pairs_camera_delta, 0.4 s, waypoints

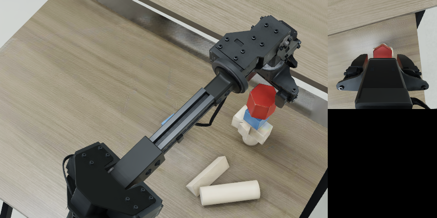R 151 -35 774, 15 34 93, 69 64 -34, 56. Camera 844, 0 -48 -88

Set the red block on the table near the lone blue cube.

position x=+0 y=+25 z=+41 rotation rx=-0.7 ry=-0.2 rz=+0.3
